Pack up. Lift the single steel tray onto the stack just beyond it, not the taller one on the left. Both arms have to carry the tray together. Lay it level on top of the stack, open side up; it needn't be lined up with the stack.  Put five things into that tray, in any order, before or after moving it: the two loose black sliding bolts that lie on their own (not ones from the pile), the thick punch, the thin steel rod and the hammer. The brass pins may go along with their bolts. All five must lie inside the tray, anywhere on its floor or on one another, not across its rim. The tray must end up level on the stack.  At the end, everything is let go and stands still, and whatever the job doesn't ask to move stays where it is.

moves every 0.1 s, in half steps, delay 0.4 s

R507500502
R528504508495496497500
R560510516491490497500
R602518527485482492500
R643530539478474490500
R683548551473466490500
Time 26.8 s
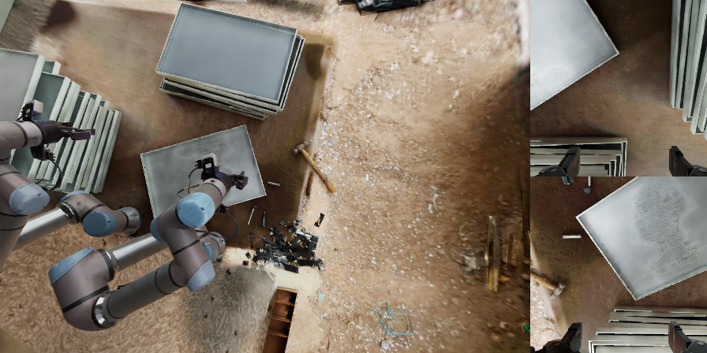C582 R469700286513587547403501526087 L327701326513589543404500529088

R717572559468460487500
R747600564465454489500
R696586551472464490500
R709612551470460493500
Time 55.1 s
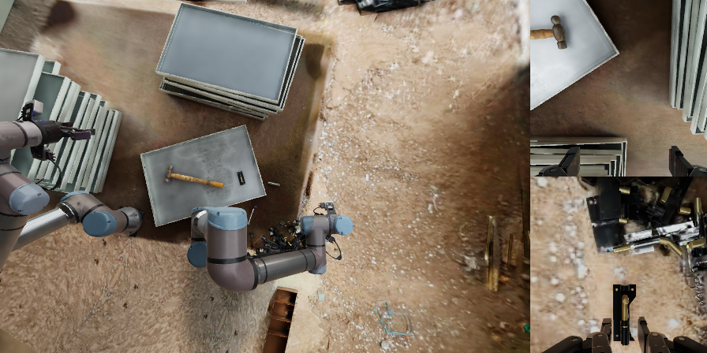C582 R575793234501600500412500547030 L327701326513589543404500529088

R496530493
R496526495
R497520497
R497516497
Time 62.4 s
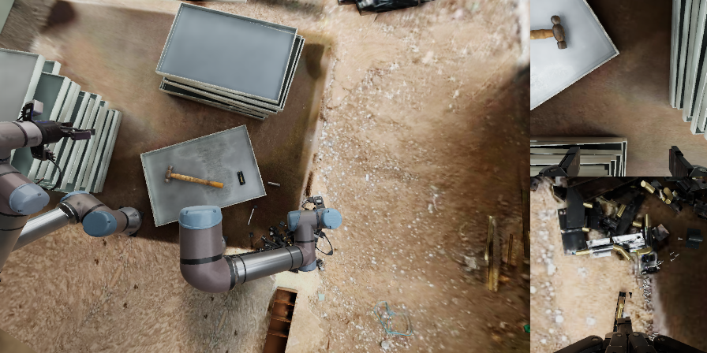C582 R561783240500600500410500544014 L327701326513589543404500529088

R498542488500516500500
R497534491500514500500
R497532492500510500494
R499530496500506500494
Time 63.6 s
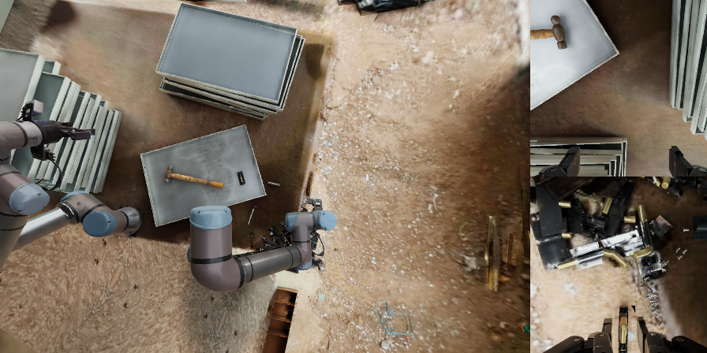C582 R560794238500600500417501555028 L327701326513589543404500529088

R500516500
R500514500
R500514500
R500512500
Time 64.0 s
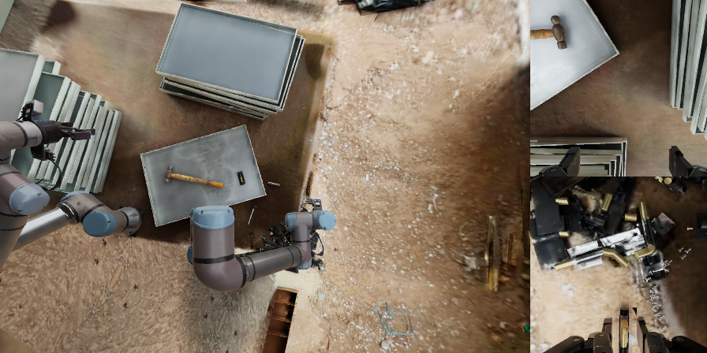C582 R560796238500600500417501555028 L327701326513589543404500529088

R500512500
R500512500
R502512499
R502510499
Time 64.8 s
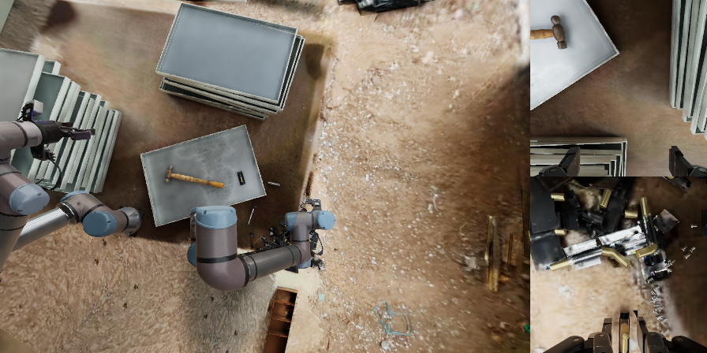C582 R560799238500600500417501555028 L327701326513589543404500529088

R500510500
R502510499
R502508499
R502506499
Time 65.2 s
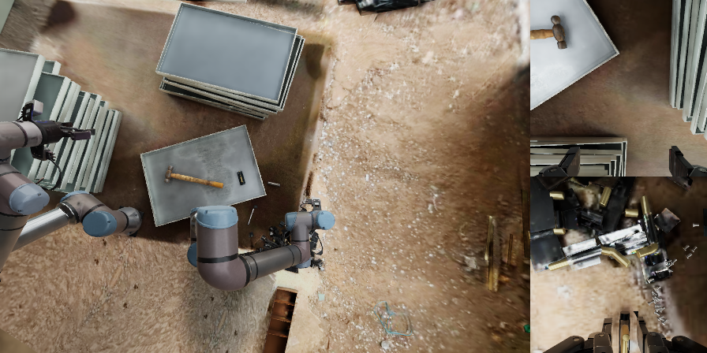C582 R560800238500600500417501555028 L327701326513589543404500529088

R500504500
R499504498
hold
hold
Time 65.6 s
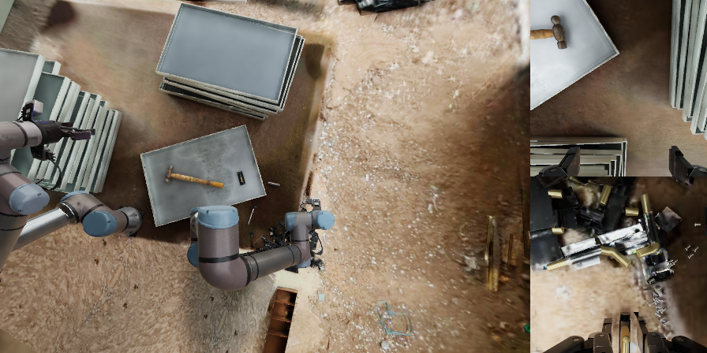C582 R560800238500600500417501555028 L327701326513589543404500529088

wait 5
R501500502
R501502502
hold
R501504502
hold
R500504500
R500500500
hold
R500498500
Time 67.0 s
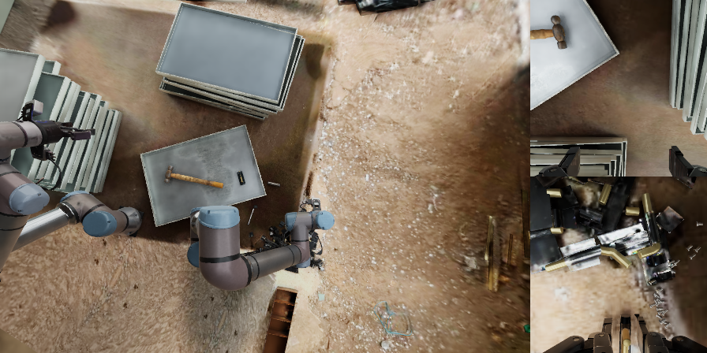C582 R560801238500600500417501555028 L327701326513589543404500529088

hold
R498496501
R498494501
R500494500500500500472
R500494500500500500472
R502496499500500500472
hold
R502496499500500500486
R502498499500500500488
R500498500500500500488
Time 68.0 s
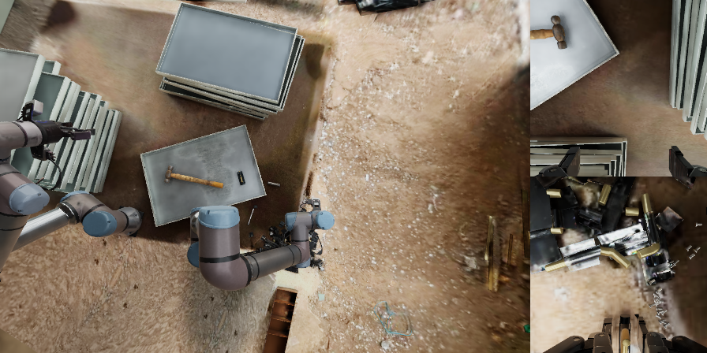C582 R560801238500600500417500555013 L327701326513589543404500529088

R500500500500500500488
hold
hold
hold
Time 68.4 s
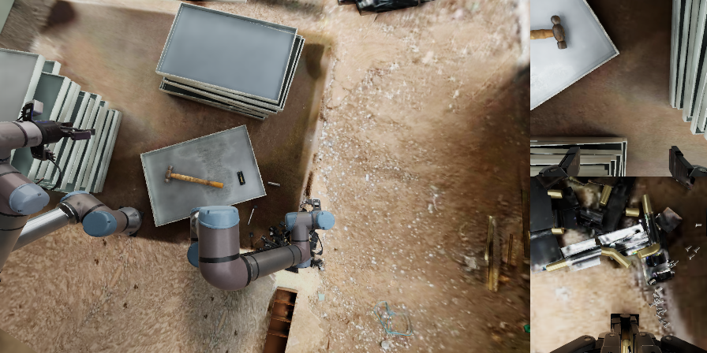C582 R560801238500600500417500555011 L327701326513589543404500529088

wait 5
R500494500
R500486500
R500466500
R500444500
R492412507
R484388514
R465386528
R451394542
R457422535
R469450527
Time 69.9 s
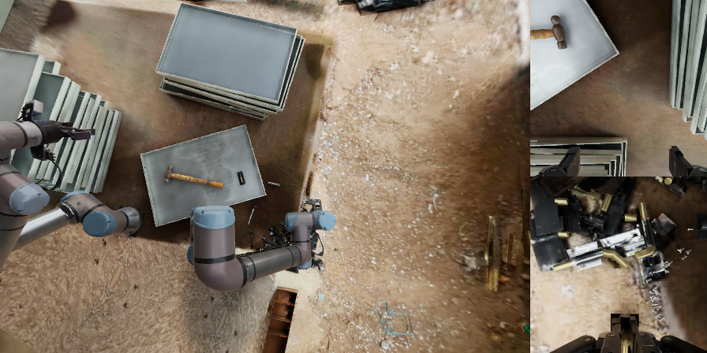C582 R559793238500600500417500555011 L327701326513589543404500529088

R482472516
R490486509
R495492504
R497496503
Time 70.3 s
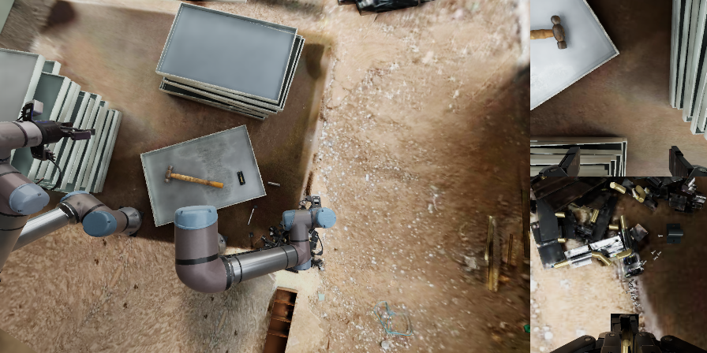C582 R555782242500600500417500555011 L327701326513589543404500529088

hold
hold
hold
hold
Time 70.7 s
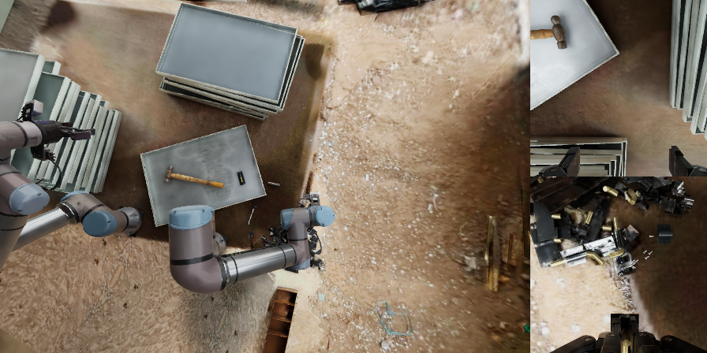C582 R553780243500600500417500555011 L327701326513589543404500529088

hold
R496502512500498500490
R480506547500490500490
R454510597500480500490
R419518655500466500490
R376524710500454500490
R390522678500460500490
R352526703500452500490
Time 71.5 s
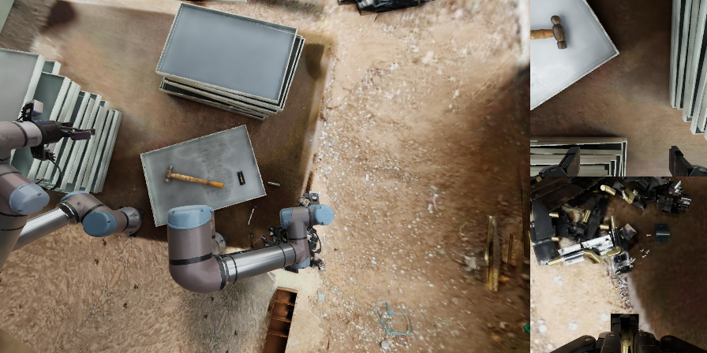C582 R552780247500600500416500554011 L327701326513589543404500529088

R314530720500444500490
R342524677500454500490
R298528691500446500490
R345522636500460500490
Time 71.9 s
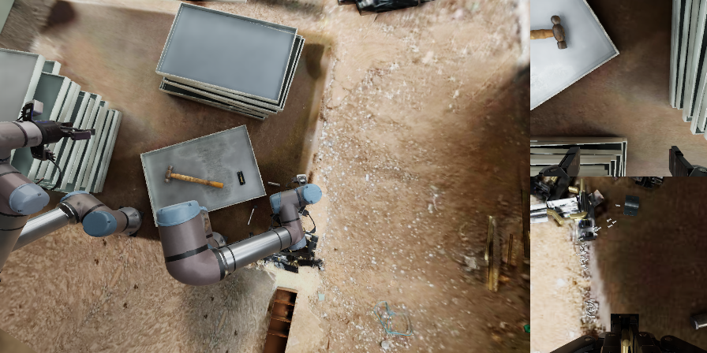C582 R540782269500600500408501538011 L327701326513589543404500529088

R301526648500452500490
R262530653500446500490
R300524621500456500490
R271526616498450501490
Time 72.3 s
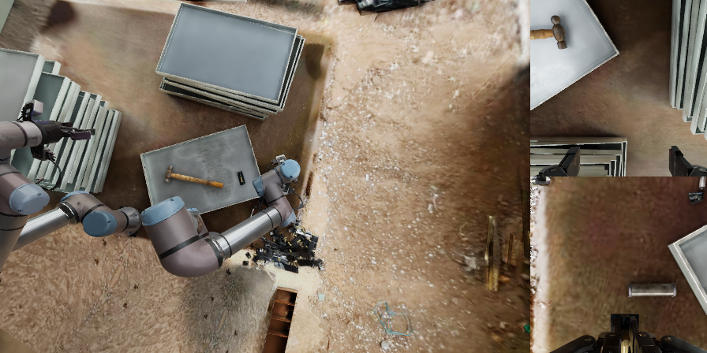C582 R518785292501600500402501518011 L327701326513589543404500529088

R261526600498450501490
R311522573498460501490
R310520561500460500490
R332518545500466500490
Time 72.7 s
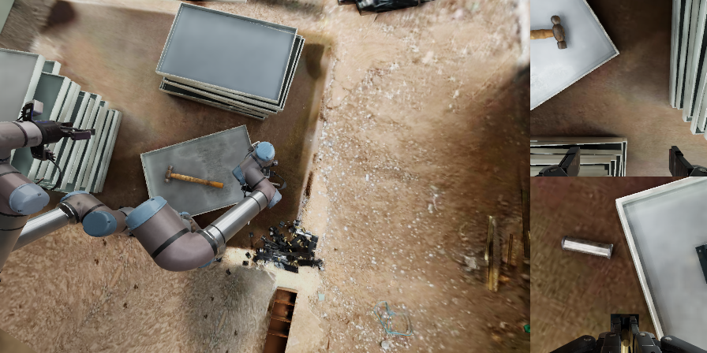C582 R494788309501600500400501498011 L327701326513589543404500529088

R361516531500472500490
R401512520500480500490
R441508511500488500490
R468506504500494500490
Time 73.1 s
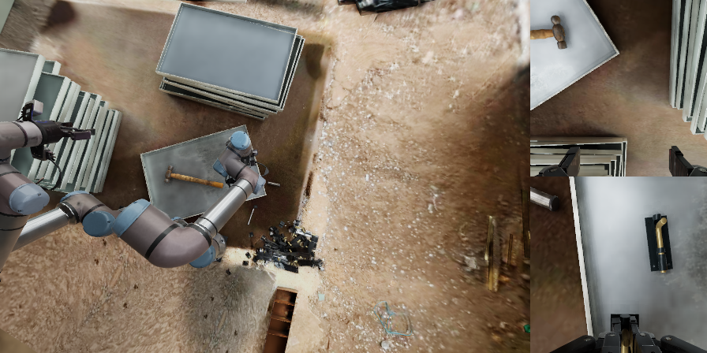C582 R469790319501600500402501480011 L327701326513589543404500529088

R485504501
R494504500
R497504499
hold
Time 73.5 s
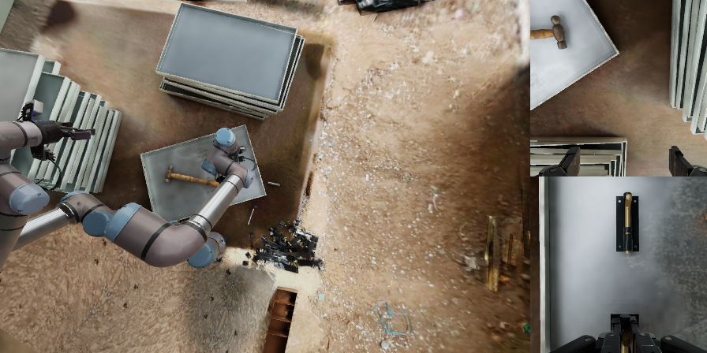C582 R458791321501600500404501473011 L327701326513589543404500529088

hold
hold
hold
hold
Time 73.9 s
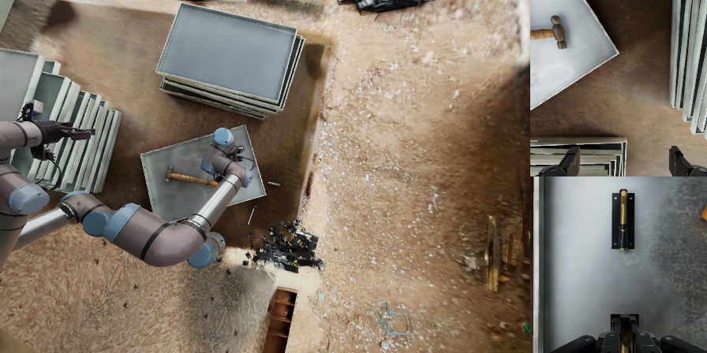C582 R457791321501600500404501472011 L327701326513589543404500529088

R502510499
R502522499
R500534500
R500542500
R500538500
R500534500
R500524500500500500535
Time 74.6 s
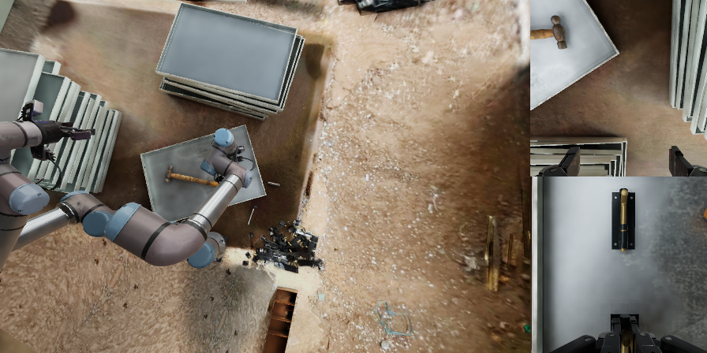C582 R457793321501600500404501472011 L327701326513589543404500529088

R498518501500500500535
R498510501500500500535
R498506501500500500535
R498482501500500500523
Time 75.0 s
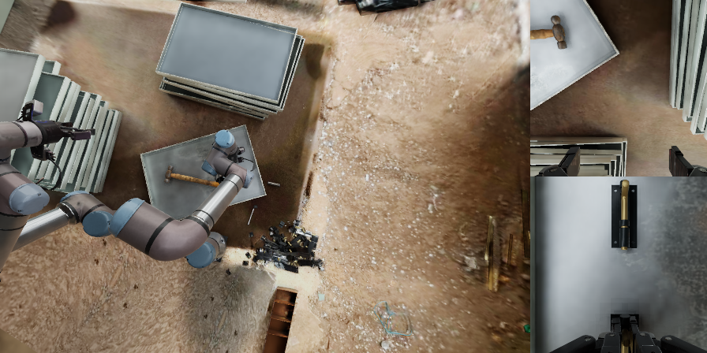C582 R457798321501600500404501472011 L327701326513589543404500529088

R498460501500498500509
R509422495
R518390490
R537386477
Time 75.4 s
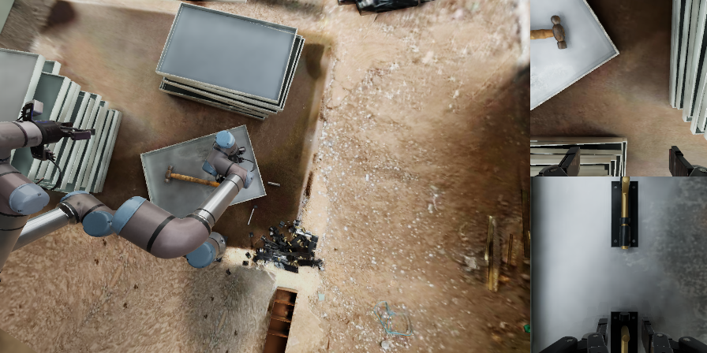C582 R457799321501600500404501472046 L327701326513589543404500529088

R554392465
R545422470
R535448478
R519470487
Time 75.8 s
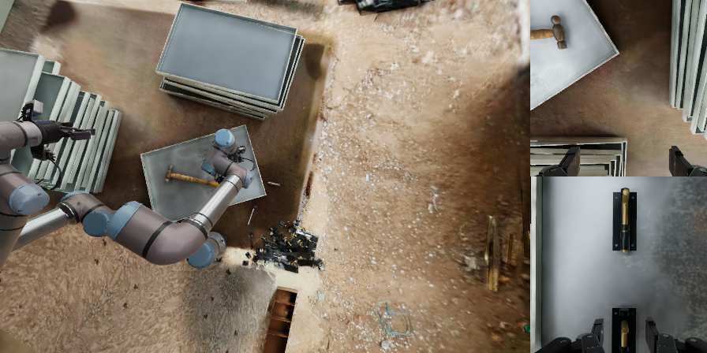C582 R458790320501600500404500472046 L327701326513589543404500529088

R511484494
R506490498
R502492499
R502494499
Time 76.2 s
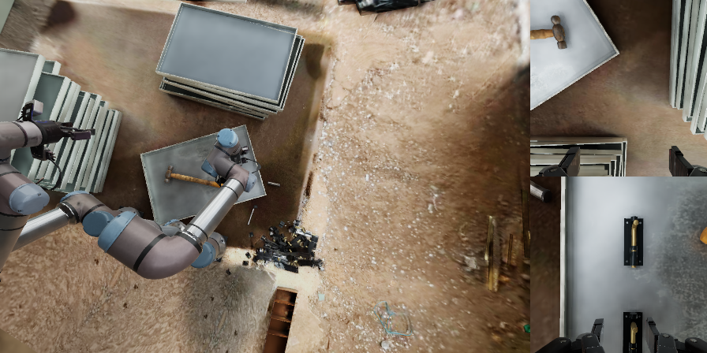C582 R464781317500600500404500472046 L327701326513589543404500529088

hold
hold
hold
hold
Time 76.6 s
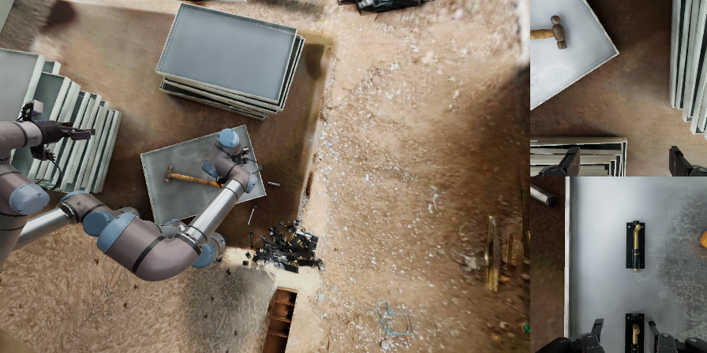C582 R464780316501600500404501472046 L327701326513589543404500529088

hold
R502502499500504500500
R508504497500510500500
R519506494500522500500
R534508489500534500500
R547512482498548501500
R561514475498562501500
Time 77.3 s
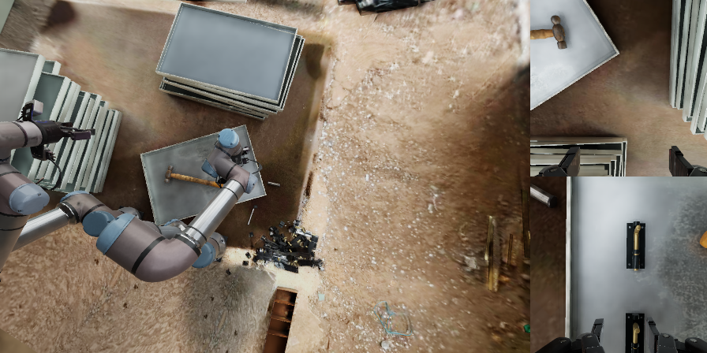C582 R464780316501600500404501472046 L327701326513589543404500529088

R572516470500576500500
R582518462500586500500
R591520455500596500500
R597522449500604500500
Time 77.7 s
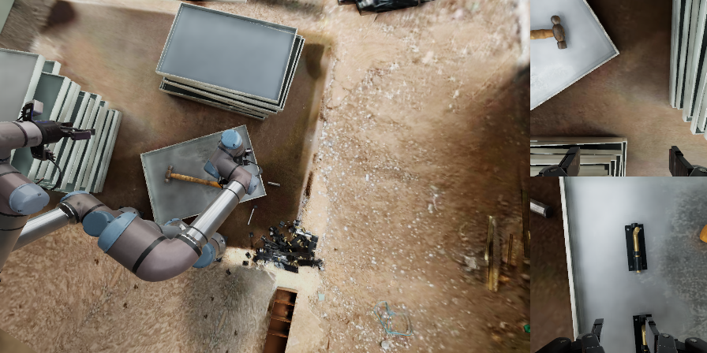C582 R469780315501600500401501487046 L327701326513589543404500529088

R603522443500612500500
R604524438501616502500
R604524434501620502500
R603524430501620502500
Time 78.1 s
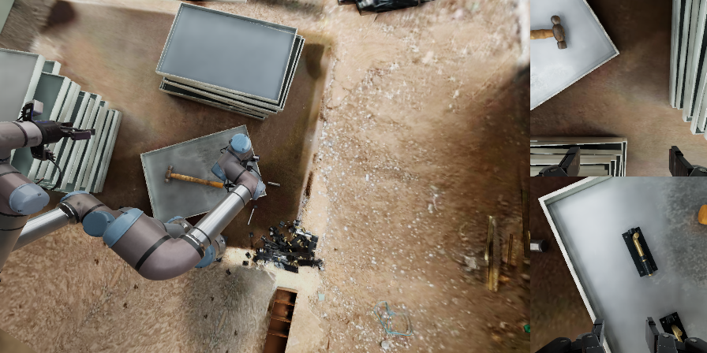C582 R479782311501600500403501524046 L327701326513589543404500529088

R600524427500620500500
R598522426500618500500
R591522426500614500500
R585520426500608500500
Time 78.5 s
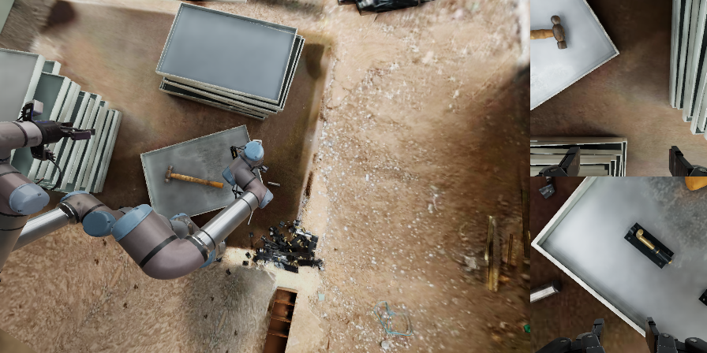C582 R492785303501600500426501567046 L327701326513589543404500529088

R577520428501602502500
R568518431501592502500
R558516439501582502500
R548514446501570502500
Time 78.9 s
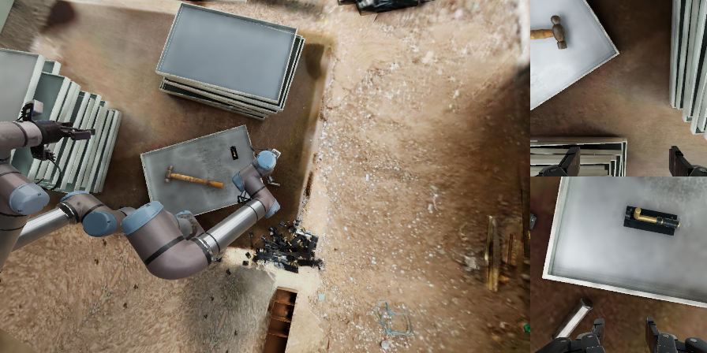C582 R504787295501600500466500594046 L327701326513589543404500529088

R539512458500556500500
R527510468500542500500
R516508480500526500500
R509506489498516501500
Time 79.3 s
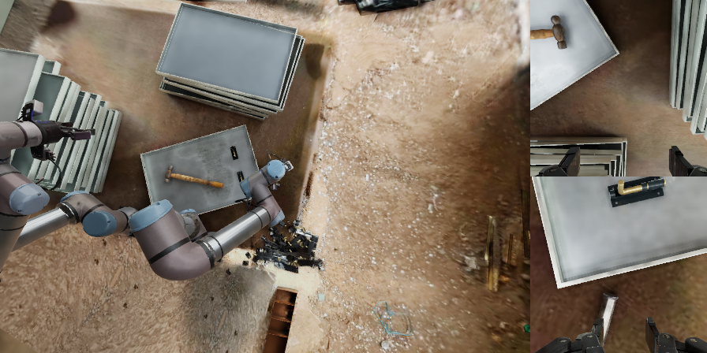C582 R512789287500600500503500600046 L327701326513589543404500529088

R504504492498508501500
R501504496
hold
hold
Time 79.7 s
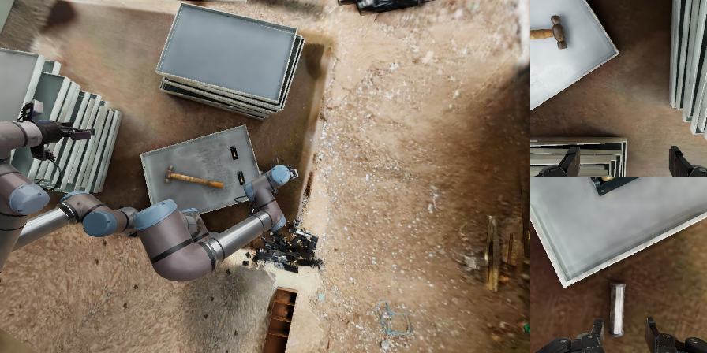C582 R515790283500600500520500598046 L327701326513589543404500529088

hold
hold
hold
hold
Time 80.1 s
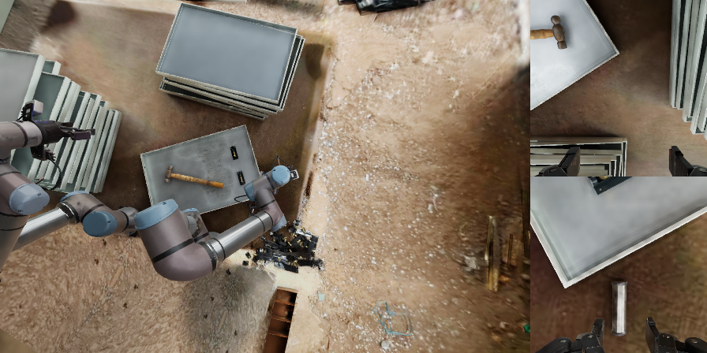C582 R515790283500600499521501598046 L327701326513589543404500529088

R496508499502500499492
R493514498502500499492
R491520497502500499492
R489524497
R489526497
R489524497
R489522497
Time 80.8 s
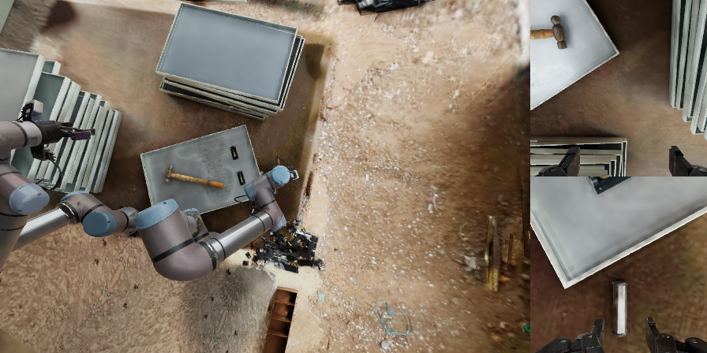C582 R515791283500600499521501598038 L327701326513589543404500529088

R489520497
R489518497
R491516499
R491516499
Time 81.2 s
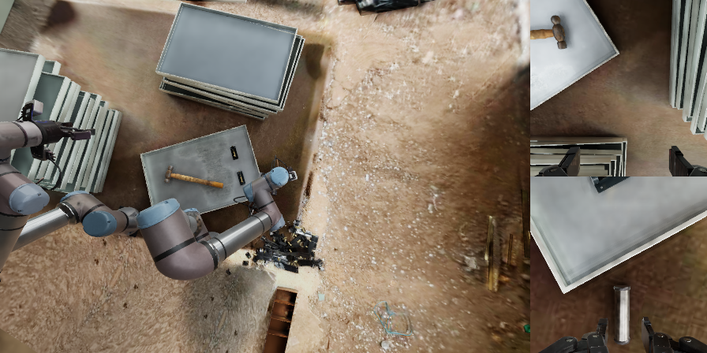C582 R514794282500600500521500598038 L327701326513589543404500529088

R494512500
R494512500
R496512499
R496510501
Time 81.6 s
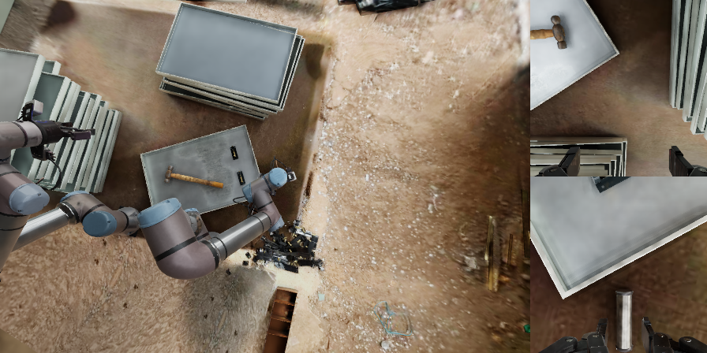C582 R513796282500600500521500598038 L327701326513589543404500529088

R498510501
R498510501
R498510501
R498510501
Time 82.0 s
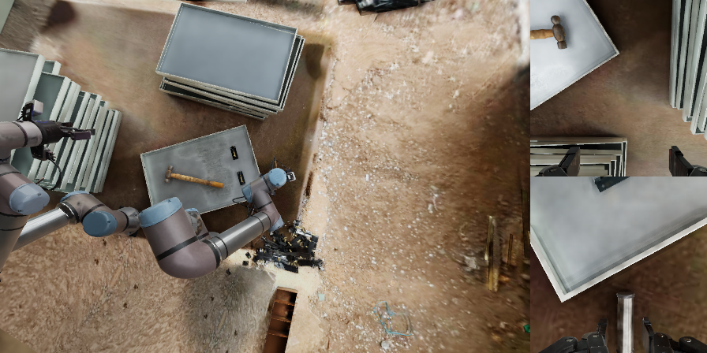C582 R512797282500600500521500598038 L327701326513589543404500529088

R498510501
R498508501
R498508501
R498508501
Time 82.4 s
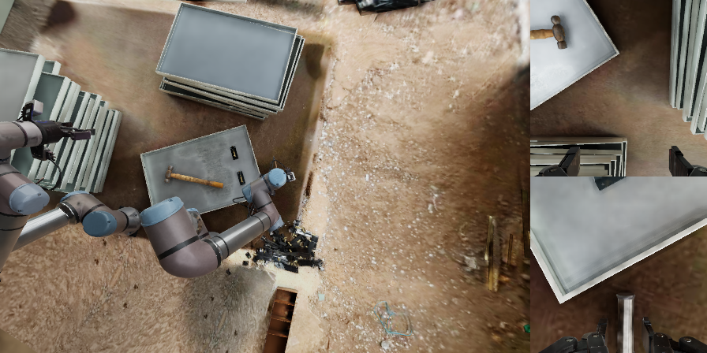C582 R512798282500600500521500598038 L327701326513589543404500529088

R498510501
R498508501
R498508501
R498506501
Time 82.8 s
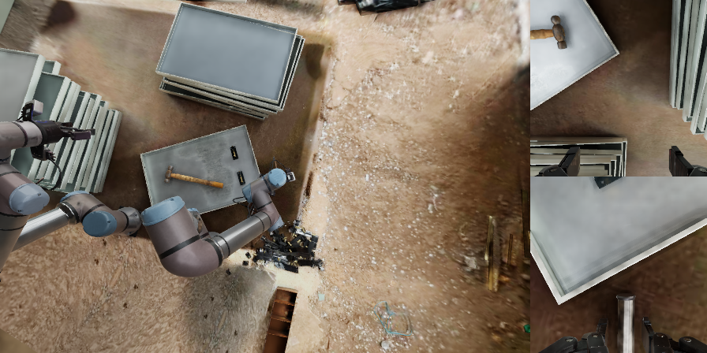C582 R512799282500600500521500598038 L327701326513589543404500529088

R498504501500502500462
R498504501500502500462
R498502501500500500462
hold
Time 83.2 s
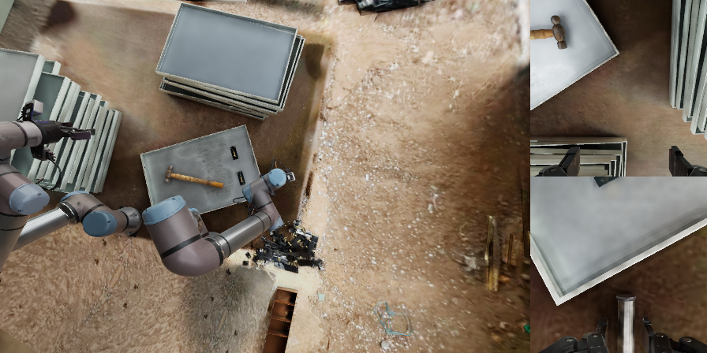C582 R512800282500600500521500598038 L327701326513589543404500529088

R498502501500500500477
R498500501500500500482
R497500499501500502482
R497500499501500502482
